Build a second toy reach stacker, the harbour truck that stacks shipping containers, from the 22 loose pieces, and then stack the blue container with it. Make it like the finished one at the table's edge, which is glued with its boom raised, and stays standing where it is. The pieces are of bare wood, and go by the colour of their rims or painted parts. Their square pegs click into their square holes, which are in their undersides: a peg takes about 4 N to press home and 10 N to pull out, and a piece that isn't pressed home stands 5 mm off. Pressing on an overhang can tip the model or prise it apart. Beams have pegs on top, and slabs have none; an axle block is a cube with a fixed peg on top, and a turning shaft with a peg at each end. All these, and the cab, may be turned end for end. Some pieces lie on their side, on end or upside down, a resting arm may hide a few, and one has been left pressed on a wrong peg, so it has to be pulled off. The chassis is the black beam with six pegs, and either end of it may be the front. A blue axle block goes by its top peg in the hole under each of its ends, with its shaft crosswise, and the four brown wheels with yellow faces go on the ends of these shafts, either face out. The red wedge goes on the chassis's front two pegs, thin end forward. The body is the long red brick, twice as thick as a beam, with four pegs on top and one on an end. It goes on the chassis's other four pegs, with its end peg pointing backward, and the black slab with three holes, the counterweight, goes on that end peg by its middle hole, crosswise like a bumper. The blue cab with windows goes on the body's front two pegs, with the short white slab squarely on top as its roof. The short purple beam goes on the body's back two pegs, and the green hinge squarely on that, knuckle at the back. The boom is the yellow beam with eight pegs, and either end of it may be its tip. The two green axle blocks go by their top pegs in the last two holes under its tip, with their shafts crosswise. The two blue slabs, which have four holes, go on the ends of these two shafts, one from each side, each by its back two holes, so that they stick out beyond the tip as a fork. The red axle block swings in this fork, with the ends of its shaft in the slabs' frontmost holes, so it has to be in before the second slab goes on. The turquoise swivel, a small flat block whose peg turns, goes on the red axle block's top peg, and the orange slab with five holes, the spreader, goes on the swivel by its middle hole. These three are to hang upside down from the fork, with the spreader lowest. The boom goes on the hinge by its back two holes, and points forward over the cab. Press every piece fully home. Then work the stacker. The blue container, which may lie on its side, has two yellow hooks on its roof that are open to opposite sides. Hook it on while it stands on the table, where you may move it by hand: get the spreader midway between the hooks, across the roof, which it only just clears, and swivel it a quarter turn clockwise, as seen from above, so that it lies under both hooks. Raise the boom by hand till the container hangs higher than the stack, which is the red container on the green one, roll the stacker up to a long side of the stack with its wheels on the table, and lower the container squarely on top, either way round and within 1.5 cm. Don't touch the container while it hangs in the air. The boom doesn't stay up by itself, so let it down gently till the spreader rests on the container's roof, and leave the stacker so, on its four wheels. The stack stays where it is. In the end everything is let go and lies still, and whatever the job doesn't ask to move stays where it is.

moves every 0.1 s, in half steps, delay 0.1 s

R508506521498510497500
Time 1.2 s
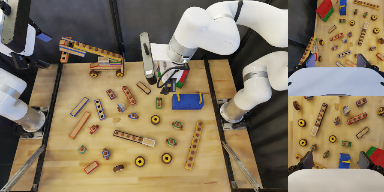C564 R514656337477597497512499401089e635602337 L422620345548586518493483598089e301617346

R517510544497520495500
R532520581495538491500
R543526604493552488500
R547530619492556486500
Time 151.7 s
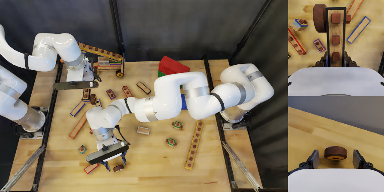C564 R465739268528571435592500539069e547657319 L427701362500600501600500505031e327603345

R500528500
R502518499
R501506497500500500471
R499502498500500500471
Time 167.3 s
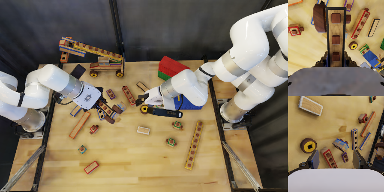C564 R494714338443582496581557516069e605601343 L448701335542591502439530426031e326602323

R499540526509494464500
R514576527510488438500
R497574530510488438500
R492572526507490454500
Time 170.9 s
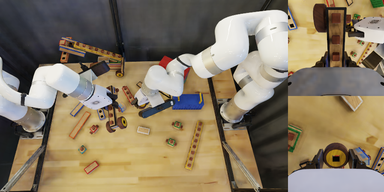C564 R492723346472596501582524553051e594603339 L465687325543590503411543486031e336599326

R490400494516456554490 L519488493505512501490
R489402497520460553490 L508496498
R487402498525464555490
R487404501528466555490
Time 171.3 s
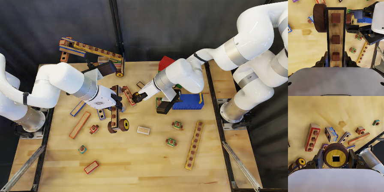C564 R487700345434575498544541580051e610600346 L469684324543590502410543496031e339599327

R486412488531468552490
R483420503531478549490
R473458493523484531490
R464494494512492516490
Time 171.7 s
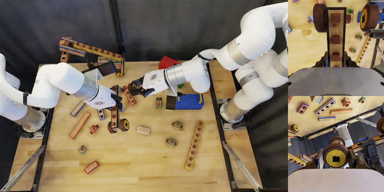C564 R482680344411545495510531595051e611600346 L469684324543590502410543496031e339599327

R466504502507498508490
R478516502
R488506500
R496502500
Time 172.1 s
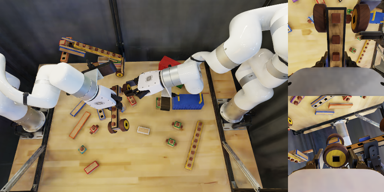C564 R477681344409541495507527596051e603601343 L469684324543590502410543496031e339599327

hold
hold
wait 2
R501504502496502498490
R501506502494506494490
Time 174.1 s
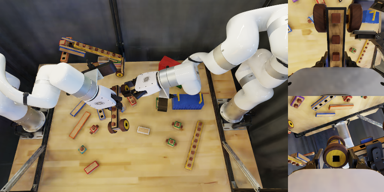C564 R475683344410543496510529595051e600602342 L469684324543590502410543496031e339599327

R491506501501500502490
R493506500
R495506499
R496504500
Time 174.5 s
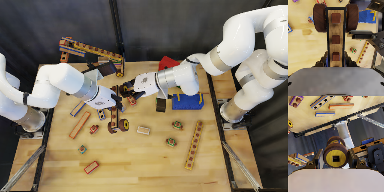C564 R473684344409542496510529595051e598602342 L468684324543590502410543496031e339599327

R496504500
R497502499 L503496501
L504494500
L504494500
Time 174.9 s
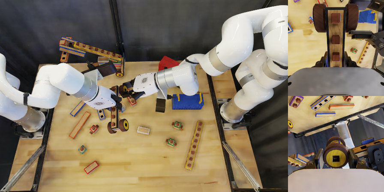C564 R473684344409542497510529595051e597602342 L468685324542591502409542496031e339599327

L504494500
L504494500
L504494500
L504494500
L504494500
R497500499497494502490 L504494500
R498500501495490503490 L504494500
L504494502
L503494501
L503494501
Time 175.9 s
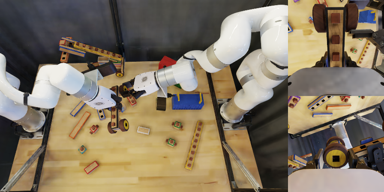C564 R473684344409541492505531595051e595603343 L468685324542591502409542496031e339599327

L503494501
L504494500
L504494500
L503494501
L503494501
L504494500
L504494500
R502496499 L503494501
R506492499502502499490 L503494501
R506490499 L503494501
R506492499 L502498499
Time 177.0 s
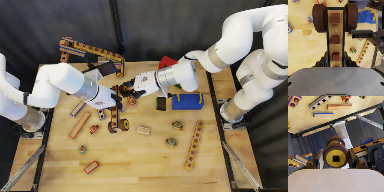C564 R473684344409541493506530595051e596603343 L469684324543590502410543496031e339599327

R503496498
hold
hold
hold
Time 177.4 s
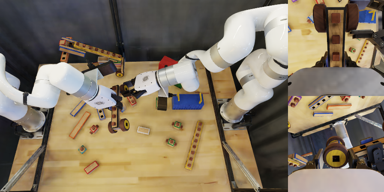C564 R474683344409541493506531595051e598602343 L469684324543590502410543496031e339599327

hold
R498502501500500500514
R497502499500500500513
R496502500500500500510
hold
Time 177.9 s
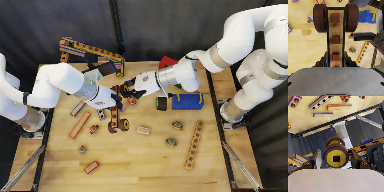C564 R474683344409542493507531595062e598602343 L469684324543590502410543496031e339599327

R512494500
R524486502
R557478506499500494500
R584474508501500486500
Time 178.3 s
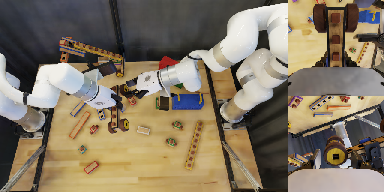C564 R478682344410543493507530595063e604602344 L469684324543590502410543496031e339599327

R584472508501500478500 L503516489495488503490
R573478501501500474500 L505530476490474506490
R565476508501502474500 L509562453482454513490
R566480505501500474500 L517584434475438520490
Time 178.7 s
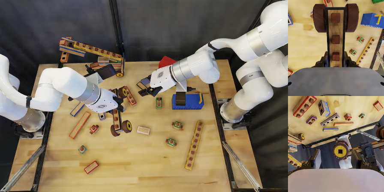C564 R495682345422562494513526596063e632602351 L470689321540592503411539477031e344599326

R567478507501500474500 L518600424477434523490
R568480504501500471500 L519598426478430522490
R570480505502502468500 L517600423481428523490
R572482504503500466500 L518602424484426524490
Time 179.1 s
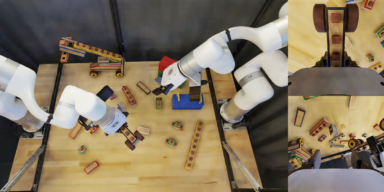C564 R511682347441580496520520596063e651610359 L473708306523597504435518426031e364601325

R578480502504500463500 L520600428487430522490
R584482504503500459500 L518598436492432521490
R598484505504500451500 L514586457495456515490
R611484506505500446500 L510574478498478508490
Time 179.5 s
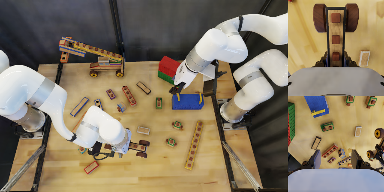C564 R532681348472596498525509596063e656614362 L476727291506600503480504402031e385609322

R579484504504500460500 L502554496500488504490
R549490504504500475500 L499538498
R524496502502500487500 L501520502
L498510501
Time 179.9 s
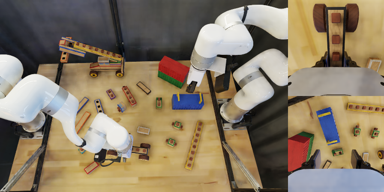C564 R548680349500600501526499596063e654613361 L477737290504600503488503401031e392614320

hold
hold
hold
hold
R485516509500504500487 L500502500500500500518
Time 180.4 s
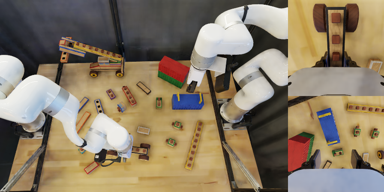C564 R548679349500600501526499596063e653612361 L477738290504600503488503401031e393615320

R469532518500508500487 L500502500500500500518
R449562535499516498490 L500500500500500500514
R428582547499520498500
R427594553500522496500 L500484500
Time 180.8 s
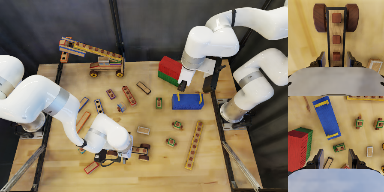C564 R540685352497600500532500595051e648609359 L477738290504600503488503401048e393615320

R425594554501524495500 L500470500
R426596556501524495500 L487448501
R423594558501524497500 L469434502
R424594559502524496500 L430440504
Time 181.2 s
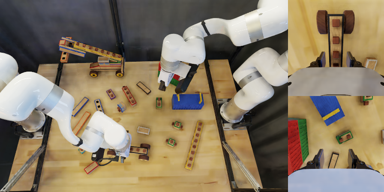C564 R521707363498600499549501587050e619601351 L475731290503600503488503401048e387611321

R424594559504522495500 L397452507
R422594560502522496500 L376460511
R422594560502522496500 L375460509
R437590547505516497500 L373462510
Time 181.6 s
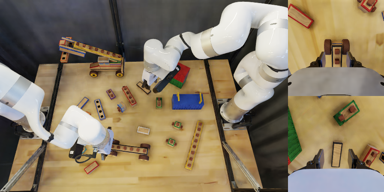C564 R503725375499600499564502577050e589605341 L453722291503600502488503401048e366602323

R451586531503510498500 L373462510
R476560514501506497500 L376462511
R493538504 L381462510
R497514499 L413470510
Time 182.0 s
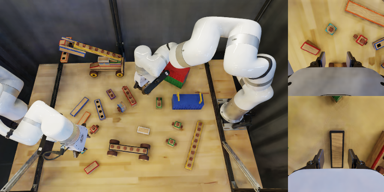C564 R495740381500600501570500572050e572615338 L426714293502600502488503401048e339599326

R501504502 L444478508
L473490502
L496496500
hold
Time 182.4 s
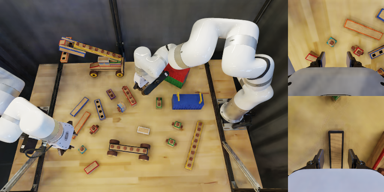C564 R495741381500600501570499572050e570616338 L416711294504600503488503401048e323602330

hold
R500506500
R500514500
R502518499
R502518499
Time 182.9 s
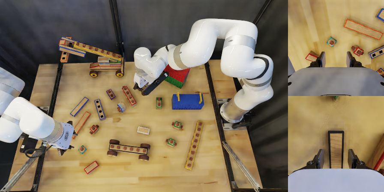C564 R495743381500600501570500572050e570616339 L416711294504600503488503401048e323602330

R502514499
R502510499
R502504499500500500470
R500502500500500500470
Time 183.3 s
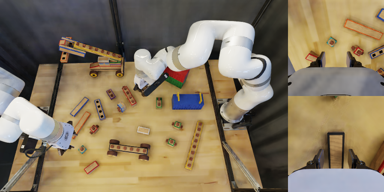C564 R495745381500600501570499572045e568617339 L416711294504600503488503401048e323602330

R500500500500500500479
R500500500500500500490
R500500500500500500489
R500500500500500500489
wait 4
R500492500 L515504517500506500500
R500482500 L527508533500512500500
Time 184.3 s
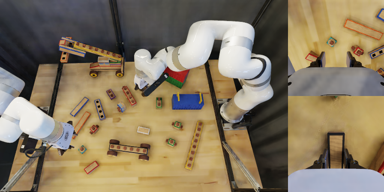C564 R495745380500600501569499572031e569617339 L417711295504600503486503401048e324602330

R508452498 L549516564499520503500
R517428497 L568522587499530503500
R534410491 L575528599500528504500
R555402483 L577528598500528504500
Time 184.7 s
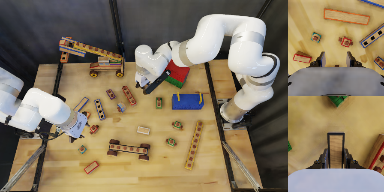C564 R498735379501600501569498572031e577611339 L428714309504600502465503406048e334600329

R567400479 L578528600499528505500
R569404480 L579526602499530503500
R550428482 L579526602499530503500
R530450487 L578528600500530504500
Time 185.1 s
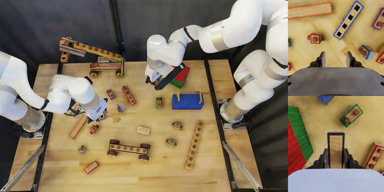C564 R511717376502600502569497572031e599602344 L443718327503600501444503417048e350598329

R514476492 L582528603501530502500
R502492496 L582528603501530502500
L579528602499530503500
L580528599499530503500
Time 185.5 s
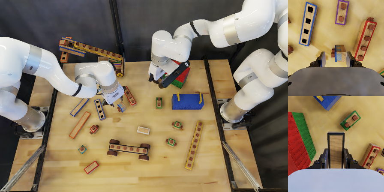C564 R514711374500600501570499572031e607601347 L460723348501600501425501434048e370602330

L565538578501522502500
L549546555501516502500
L523542523501510502500
L509530507
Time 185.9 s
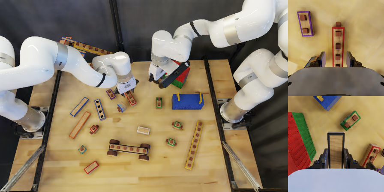C564 R514711374500600501570499572031e607601347 L473731366500600501413500450048e387611335

L501516497
L499506498
hold
hold
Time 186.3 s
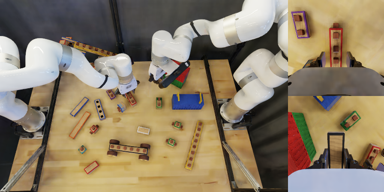C564 R515711374500600501570499572031e607601347 L474734366500600501413500451048e389612335

L500512500
L502524499
L497536499
L497540499
L497538499
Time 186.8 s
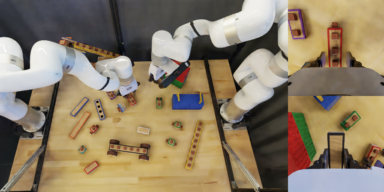C564 R515711374500600501570499572031e607601347 L475739366501600501413501451048e392614336

L496534498
L497524499
L497516499
L500506500498500501471
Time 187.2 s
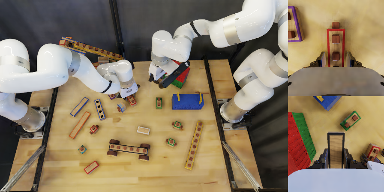C564 R515711374500600501570499572031e607601347 L474745366500600501413500451048e395616336

L500502500498500501471
L501500502499500498480
L500500500500500500488
L500500500500500500488
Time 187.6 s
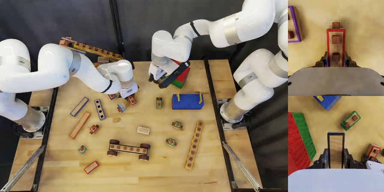C564 R515711374500600501570499572031e607601347 L474745366500600500413500451031e395617337

L502500499500500500488
hold
hold
hold
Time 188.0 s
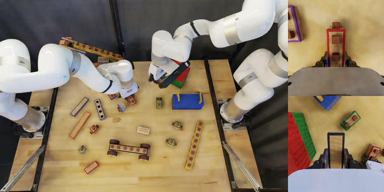C564 R515711374500600501570499572031e609601348 L474745366500600500413500451031e395616337

hold
R489492486498508513490 L500490500
R480484470498516524490 L500480500
R471472443492526542490 L501448497500514496490
R457464423487534557490 L499422494500528493490
R461462414480534561490 L501404486503554486490
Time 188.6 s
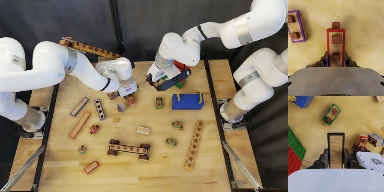C564 R507705367474597500579521558031e618600350 L473739365500600500409500458031e391613336

R463464410477532560490 L498400478507580480490
R470472422479526550490 L494400471509586480490
R477482430480518540490 L491400468512588481490
R475484443479516536490 L490406464516588479490
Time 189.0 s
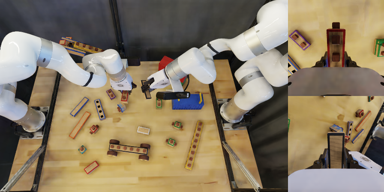C564 R497696350434575497571563531031e625601350 L472719361513599501403513519031e375604334

R476488444481514535490 L489412462518586480490
R474490448478514534490 L480442442522586482490
R475496445479512531490 L475466426525586480490
R463508466486510523490 L465490409529584483490
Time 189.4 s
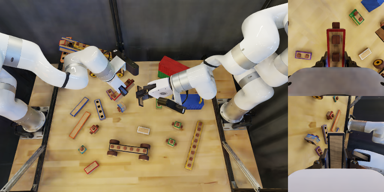C564 R490689339414551495550586509031e613600346 L470704351530595502441516579031e358599330

R454522469492504514490 L463498410530580484490
R462520487497502507490 L470504430524560490490
R478520494 L478502455516538493490
R488506503 L489500481507518496490
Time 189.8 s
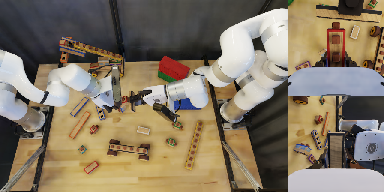C564 R483691334409542495542591502031e596603338 L465703335541591503490501600031e346598327

R497502502 L497500495
hold
hold
hold
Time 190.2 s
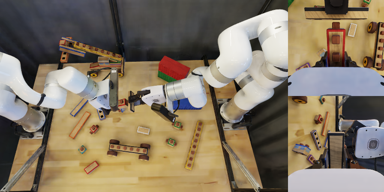C564 R482692334409542495542591503031e595603338 L464703334542591502495500600031e345598327

R498502501
R499504503501500497490
R497504502
R494500501
R493504500
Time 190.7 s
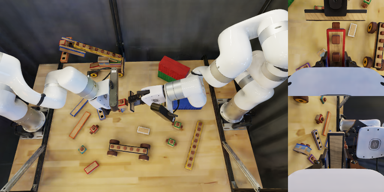C564 R482693335410543495543590503031e595603338 L464703334542591502495500600031e345598327

R493506500
R495504499
hold
hold
